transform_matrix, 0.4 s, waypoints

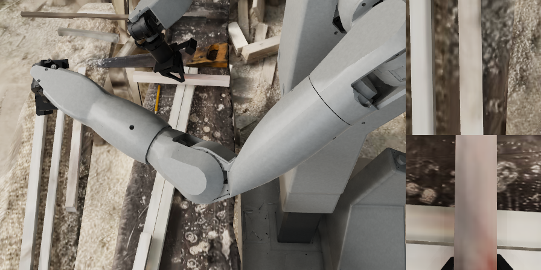R 397 -242 46, -50 2 -87, 4 100 0, 23. L 687 -35 115, 5 -42 -91, -99 -15 1, 89. Camera 291 809 1024, 2 -64 -77, -100 -4 0
right matrix: -0.864 0.040 -0.501 0.397 0.036 0.999 0.018 -0.242 0.502 -0.002 -0.865 0.046; gripper: 0.023
left matrix: 0.135 -0.989 0.055 0.687 -0.897 -0.145 -0.418 -0.035 0.422 0.007 -0.907 0.115; gripper: 0.089

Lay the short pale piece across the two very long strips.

right matrix: -0.865 0.035 -0.500 0.397 0.028 0.999 0.021 -0.243 0.501 0.004 -0.866 0.036; gripper: 0.050
left matrix: 0.135 -0.989 0.055 0.688 -0.897 -0.146 -0.418 -0.034 0.422 0.007 -0.907 0.115; gripper: 0.090
